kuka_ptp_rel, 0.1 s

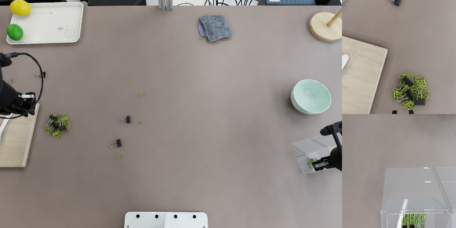R joints 29 -111 112 -51 110 54, 268 -503 42, 0 0 -100, 25 -97 0, 7. L joints -48 -94 -114 -97 -121 -68, 422 427 143, 0 0 -100, 25 -97 0, 18. Camera 181 -11 785, 34 -1 -94, -1 -100 1

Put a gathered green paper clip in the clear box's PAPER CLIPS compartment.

R: PTP_REL {A1 0.68, A2 -0.60, A3 1.53, A4 -1.11, A5 0.45, A6 -0.75}
R: GRIP(17.6)
L: GRIP(17.6)
